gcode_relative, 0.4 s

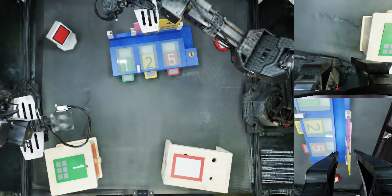R 269 -15 185, 0 1 -100, 99 14 0, 27. L -46 283 205, -1 0 -100, -98 -20 0, 29. Camera -1 1 853, 5 -2 -100, 0 -100 2

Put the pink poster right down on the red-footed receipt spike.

T1 G91 G1 X6.2 Y4.0 Z-10.8 A-0.3 B0.3 C-0.2 S27.7
T2 G91 G1 X0.0 Y0.0 Z0.0 A0.0 B0.0 C0.0 S29.6
